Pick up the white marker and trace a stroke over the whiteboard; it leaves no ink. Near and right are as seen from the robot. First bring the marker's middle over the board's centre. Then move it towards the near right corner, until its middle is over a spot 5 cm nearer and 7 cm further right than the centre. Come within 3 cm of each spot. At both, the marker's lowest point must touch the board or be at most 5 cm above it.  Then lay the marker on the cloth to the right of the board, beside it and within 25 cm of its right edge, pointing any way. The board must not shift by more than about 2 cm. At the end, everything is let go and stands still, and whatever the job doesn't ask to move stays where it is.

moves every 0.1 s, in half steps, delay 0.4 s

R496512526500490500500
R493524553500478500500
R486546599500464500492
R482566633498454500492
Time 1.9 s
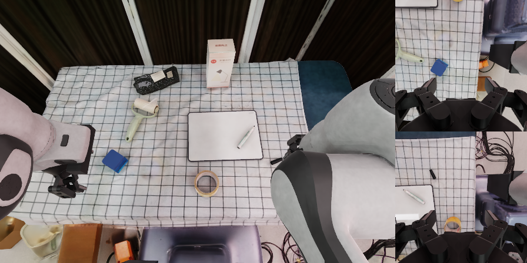C565 R548634279499600497499497400085e548548163 L422631283500600501502501400085e423549164

R480586657496446499488
R483598667494440499494
R485610668494436497489
R487614666496434497494
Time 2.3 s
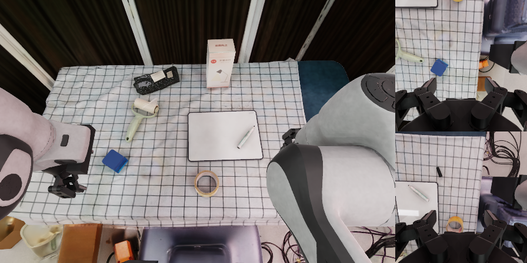C565 R547636286499600500509500400080e549546170 L422631284500600501502501400085e423549164

R488624658497434495489
R487628650499436496494
R489642634498438498490
R489652620498442498495
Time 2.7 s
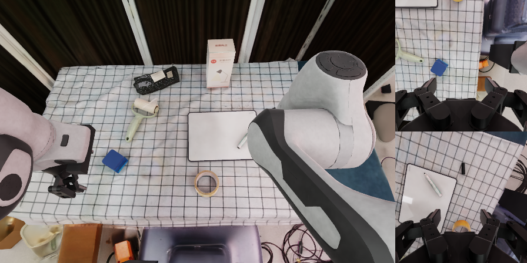C565 R543648308498600501537501407067e549541196 L422631284500600501502501400085e423549164

R493646592498448498492
R493634568498454498500
R492602543500468500500
R494574527500480500500
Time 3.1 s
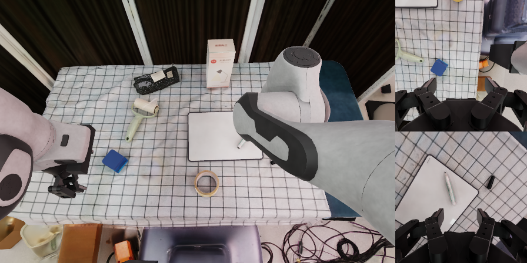C565 R542666327499600500564501424056e547545224 L422631284500600501502501400085e423549164

R496540518500490500500
R498518514
R498506512
R499502508
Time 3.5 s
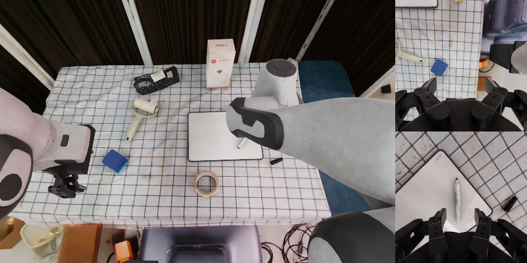C565 R541686336500600499578500438050e545552241 L422631284500600501502501400085e423549164

R499504506
R500506502
R500506502
R500506502
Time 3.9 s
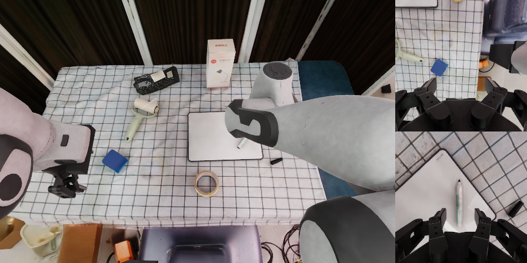C565 R541689337500600499580500439050e545555244 L422631284500600501502501400085e423549164

R502504502
R502502502
hold
hold
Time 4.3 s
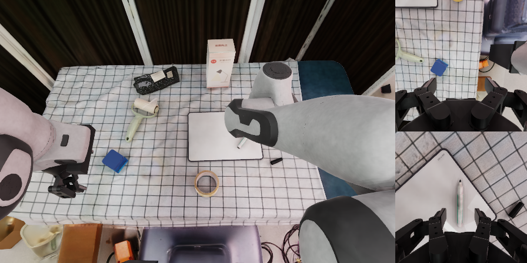C565 R540689338500600499580500440050e545555245 L422631284500600501502501400085e423549164

hold
hold
R498524500
R498542498500504500500
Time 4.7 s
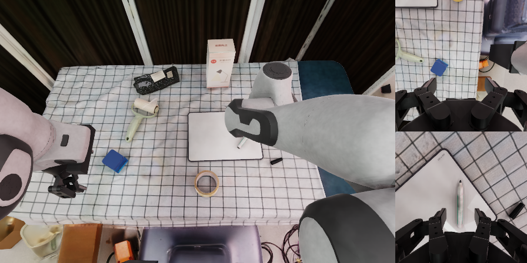C565 R541689338500600499580500441050e545555245 L422631284500600501502501400085e423549164

R499554496
R499546496
R499540496
R496532497
R496526499
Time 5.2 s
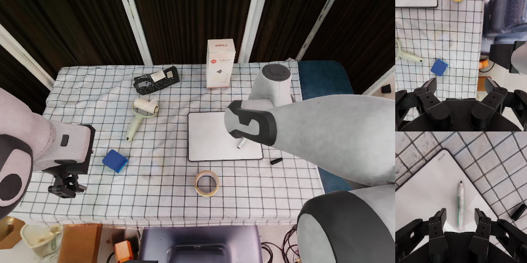C565 R540692338500600500581500441050e545556246 L422631284500600501502501400085e423549164

R496524499
R498522500
R498520500
R498520502
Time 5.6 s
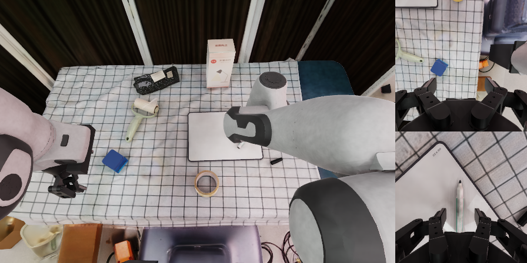C565 R540698337500600499581500441050e545559250 L422631284500600501502501400085e423549164

R498520502
R498514502
R498508502
R498504502
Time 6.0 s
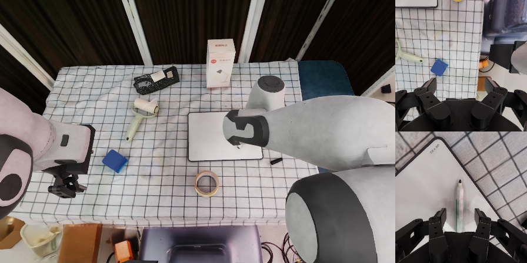C565 R540702337500600499581500441050e545560252 L422631284500600501502501400085e423549164

hold
hold
hold
hold
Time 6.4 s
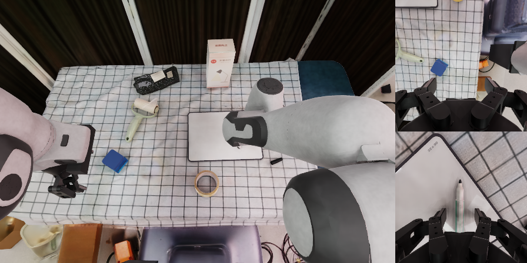C565 R540704337500600499581500441050e545561253 L422631284500600501502501400085e423549164

R498500498500502500460
R500500500500502500460
R500500500500500500460
R500500500500500500461
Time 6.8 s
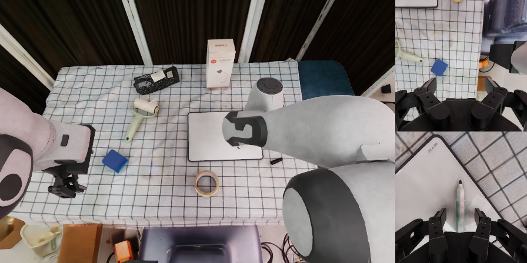C565 R540704337500600500580500440050e545562253 L422631284500600501502501400085e423549164

R500500500500500500470
R500500500500500500479
R500500498500500500486
R500500498500500500486
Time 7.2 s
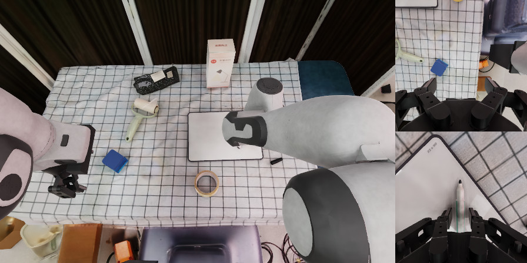C565 R540704337500600500579500439026e545562253 L422631284500600501502501400085e423549164

R500500498500500500486
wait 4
R498486500
R496472499
R480452501
R461432503
R423434505
R392444505
R388466505
